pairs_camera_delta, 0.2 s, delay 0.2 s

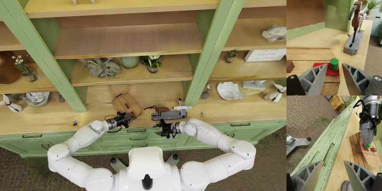R 90 249 1259, -77 19 61, -37 -91 -18, 44. L -82 162 1311, 80 -23 56, 54 69 -48, 28. Camera 1265, -2 -54 -84

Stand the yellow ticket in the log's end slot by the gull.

R: position x=+50 y=+0 z=-14 rotation rx=+1.3 ry=+4.5 rz=-6.7 grip=+1 | L: position x=-19 y=+5 z=-17 rotation rx=-0.5 ry=-0.8 rz=-0.8 grip=+1
